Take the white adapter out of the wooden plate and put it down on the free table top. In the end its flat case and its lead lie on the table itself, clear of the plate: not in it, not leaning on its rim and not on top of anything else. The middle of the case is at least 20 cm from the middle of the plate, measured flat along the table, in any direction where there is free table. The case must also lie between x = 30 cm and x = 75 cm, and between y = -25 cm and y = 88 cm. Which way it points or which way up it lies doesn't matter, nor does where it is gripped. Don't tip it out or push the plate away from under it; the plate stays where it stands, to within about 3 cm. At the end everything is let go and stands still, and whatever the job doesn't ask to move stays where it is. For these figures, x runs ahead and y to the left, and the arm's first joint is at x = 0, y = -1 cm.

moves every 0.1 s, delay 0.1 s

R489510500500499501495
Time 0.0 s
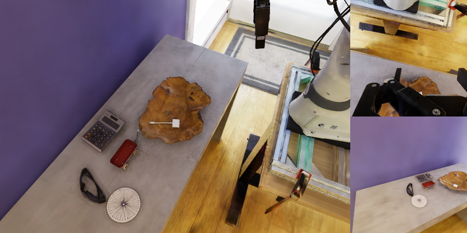C557 R554601376519595476477481405086e651512355

R478521499500499503495
R468531498501498504500
R473527497500497503500
R471529496500497503494
R468530496499497505494
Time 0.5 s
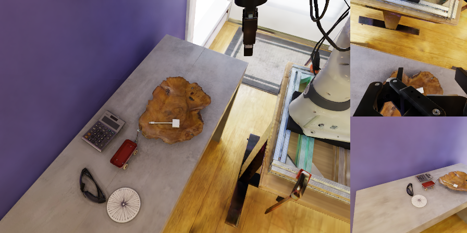C557 R547608376516596478479482404081e646509357

R463534495499497506495
R471527495499497504500
R471529495499497504495
R468530495500497504495
R464533495500497505500
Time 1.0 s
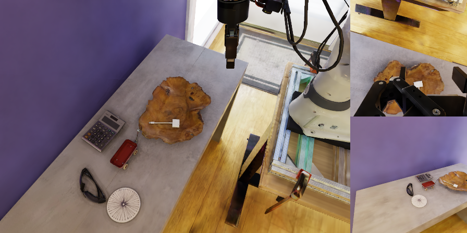C557 R537619376512597479482481404072e634505361

R471527496499497504500
R470529496499497504494
R467530496499497505494
R463533495499497506500
R469526495499497504500
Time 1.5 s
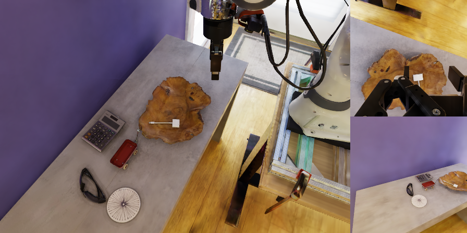C557 R527631375507598480486481403064e620503364

R469529495500497504495
R466531496500497505495
R463535495500497505500
R470529495499498504500
R470532495499498504500
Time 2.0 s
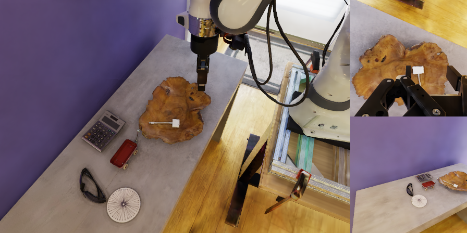C557 R519641374503598481489481402059e607503367

R468534495499497505500
R465538495500497505500
R471531495500497504500
R472534495500497504500
R472537494500497505500
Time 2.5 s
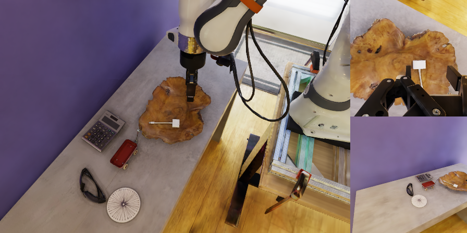C557 R511653373500598481493481402059e592507369

R472540494500497506500
R476534495500498505500
R480532495500498503500
R482528496
R484524496
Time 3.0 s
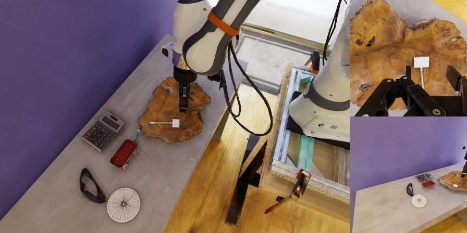C557 R505666371497598481496481402059e578512370

R485521496
R487518497
R488515498
R489512498499500503500
R489511499499500503500
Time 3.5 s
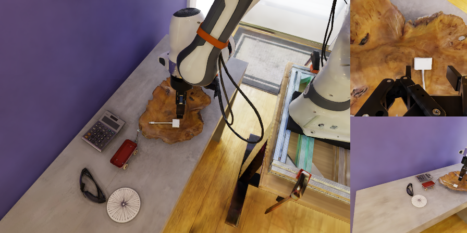C557 R502673369497598481496481402059e571516371

R490510499
R490510500
R491508501
R492505502
R493503502
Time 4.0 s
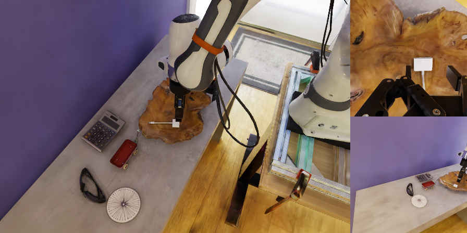C557 R502676368496598481496480402059e568518372

R493501502
R493500502
R493500502
R495500502
R497501501
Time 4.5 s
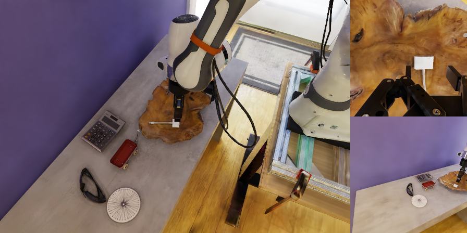C557 R500676369495598480497480402059e567519372

hold
hold
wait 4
R500502500
R500505499
R500507498
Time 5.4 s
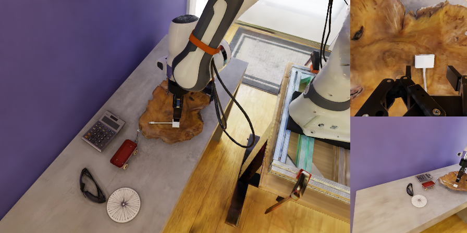C557 R500677369494598480497480402059e566519372

R500509498501499500500
R500510498
R499509498
R499510498
R499510498
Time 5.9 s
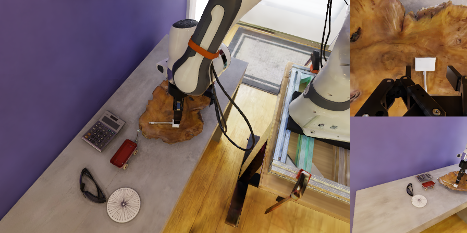C557 R500680368494598481497481402059e564521373

R499509498
R499509499
R498510499
R498509499
R498509499
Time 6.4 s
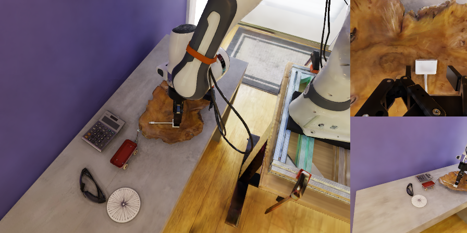C557 R500683368494598481497481402059e562523373

R498510499
R498509499
R498510499
R498510499
R499507499
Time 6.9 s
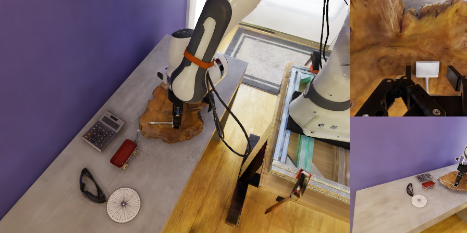C557 R500686367494598481497481402059e560525374

R499507499
R499507499
R498508499
R498509499
R498509499
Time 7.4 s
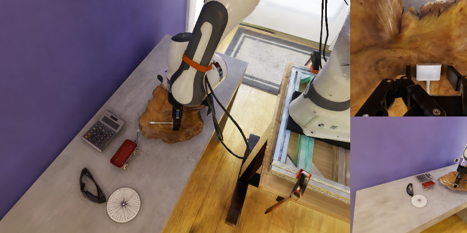C557 R499688367494598481497481402059e558527374

R500500500
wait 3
R500499500
R501498500
R501498500500500500460
R501498500500500500460
R501498500500500500460
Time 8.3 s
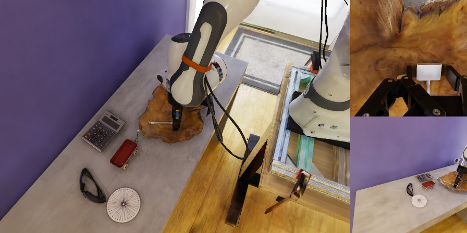C557 R499688367494598481497481402051e557528374

R503499498500500499460
R503499497500499499462
R503499497500499499463
R503499497500499499463
R504499498
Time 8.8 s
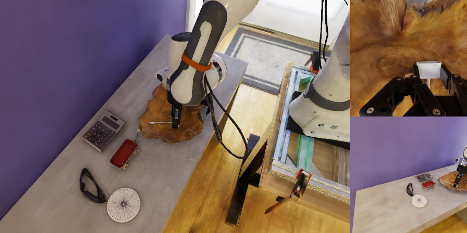C557 R498688367493598482497481402037e558527374

R504499498
R504499498
R504499498
R504490500
R505482502
R505461500
R502442498
R500430485
R499425472
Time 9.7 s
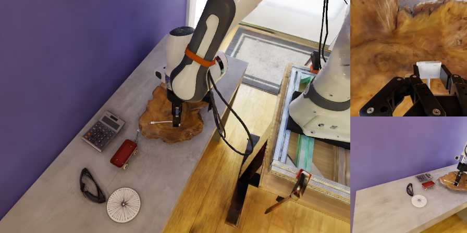C557 R499681365495598481499481402037e563523371

R502443476
R504464487
R506483501501503500490
R504494509501503500490
R502498510501503500490
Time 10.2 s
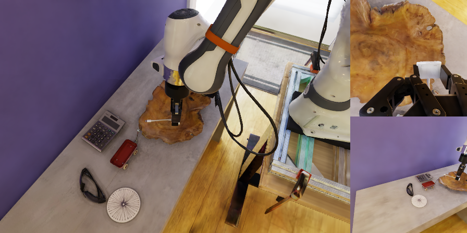C557 R499665356494598480500480402037e576513366

R500497508
R498496506
R498496504
R498497502
R499498501
